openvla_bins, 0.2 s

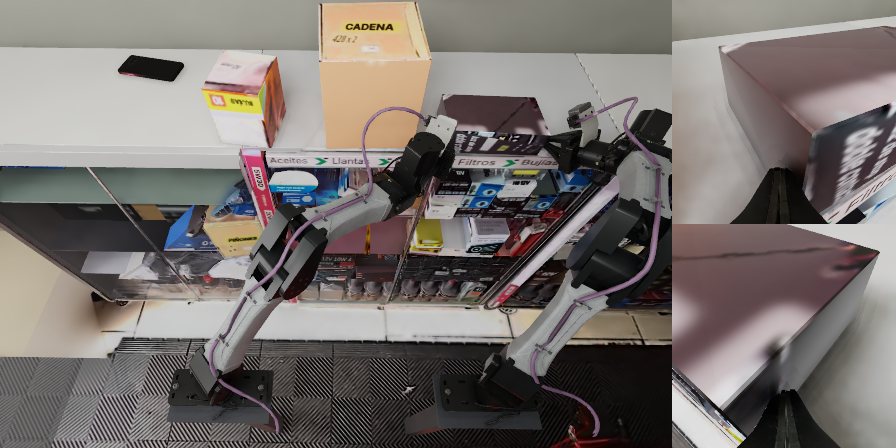R 485 -190 847, -53 -41 74, 82 -48 31, 0. L 243 -190 843, 53 -60 60, 85 43 -30, 0. Camera 643, 0 -54 -84

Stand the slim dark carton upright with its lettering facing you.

130 132 126 129 130 127 0 128 130 127 127 129 131 0
